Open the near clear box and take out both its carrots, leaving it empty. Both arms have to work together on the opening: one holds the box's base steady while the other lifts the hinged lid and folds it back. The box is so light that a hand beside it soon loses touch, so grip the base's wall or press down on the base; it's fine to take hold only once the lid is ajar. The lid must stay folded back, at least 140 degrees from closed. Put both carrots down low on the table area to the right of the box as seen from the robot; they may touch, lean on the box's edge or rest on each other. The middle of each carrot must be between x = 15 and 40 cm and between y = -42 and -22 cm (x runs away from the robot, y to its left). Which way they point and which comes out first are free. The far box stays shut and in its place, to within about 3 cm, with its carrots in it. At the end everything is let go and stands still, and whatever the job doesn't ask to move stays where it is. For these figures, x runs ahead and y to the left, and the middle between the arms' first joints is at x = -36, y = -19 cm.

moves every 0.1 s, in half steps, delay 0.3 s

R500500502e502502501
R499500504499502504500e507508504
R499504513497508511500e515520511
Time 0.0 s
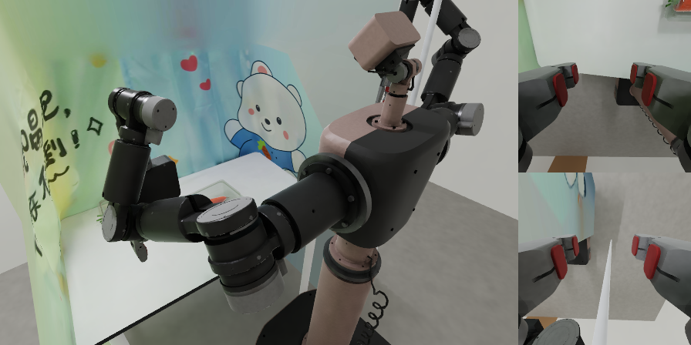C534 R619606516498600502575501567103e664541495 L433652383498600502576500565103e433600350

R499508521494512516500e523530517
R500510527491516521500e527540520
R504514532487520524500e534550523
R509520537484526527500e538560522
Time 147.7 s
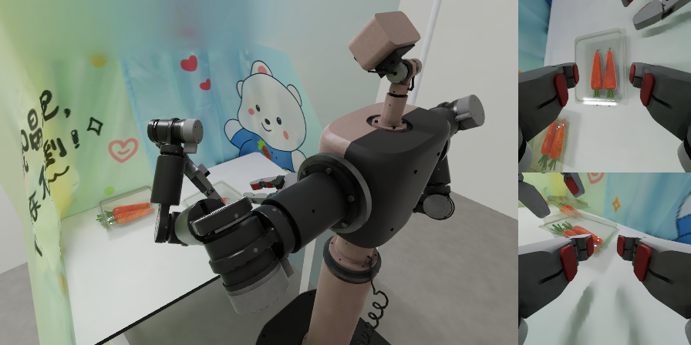C534 R490675471415536538536489593048e633638407 L454666456516586548564528428106e449617364

hold
R500500500500500500506
hold
R500500500500500500505
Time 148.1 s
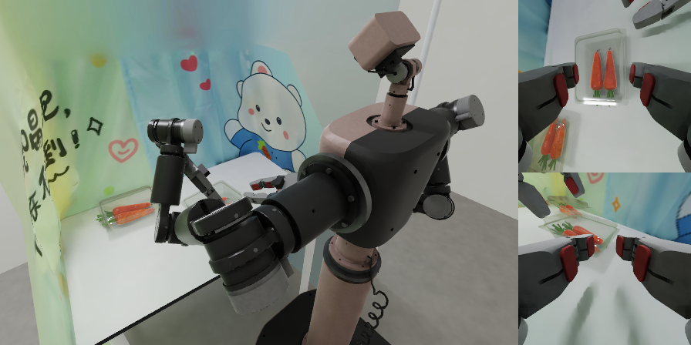C534 R490675471415536538536489593052e633638407 L454666456516586548564528428106e449617364

hold
hold
R500500500500500500508
hold
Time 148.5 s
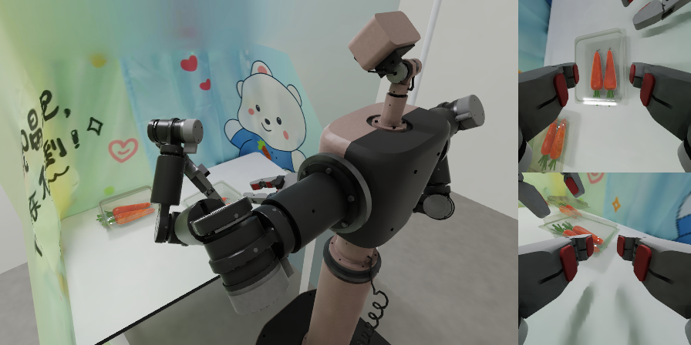C534 R490675471415536538536489593044e633638407 L454666456516586548564528428106e449617364

hold
R500500500500500500506
hold
R500500500500500500505
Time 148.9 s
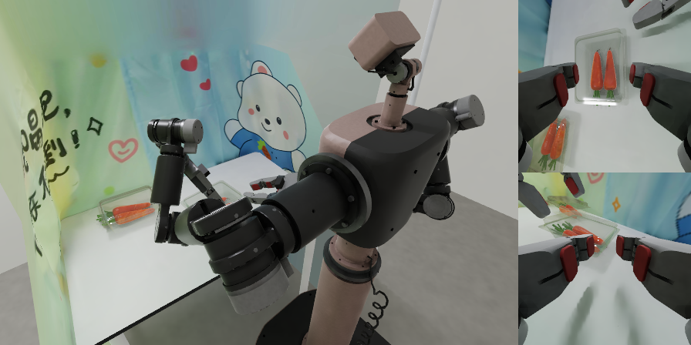C534 R490675471415536538536489593050e633638407 L454666456516586548564528428106e449617364

hold
hold
R500500500500500500508
L508500498510504498500
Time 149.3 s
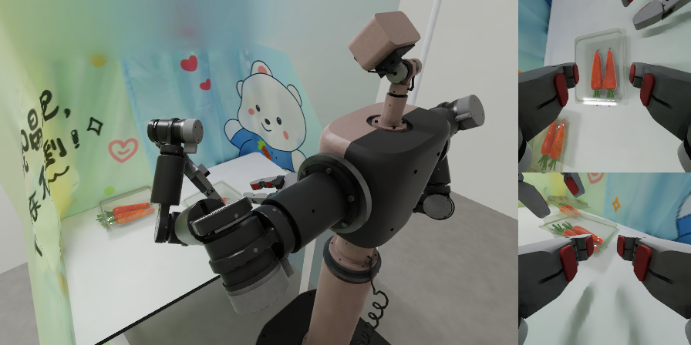C534 R490675471415536538536489593044e633638407 L454666456516586548564528428106e449618363

L518498498519508495500
R500500500500500500508 L525502492528510495496
L528504489532512494500
L531510484536514495500
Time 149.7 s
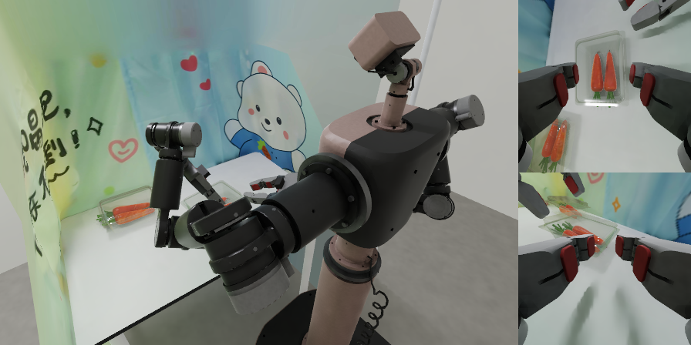C534 R490675471415536538536489593053e633638407 L456666455519583553562532428106e450623358

L531512484541516498500
L530518480539514501492
R500500500500500500506 L528522479540512503500
L526528479538510505500
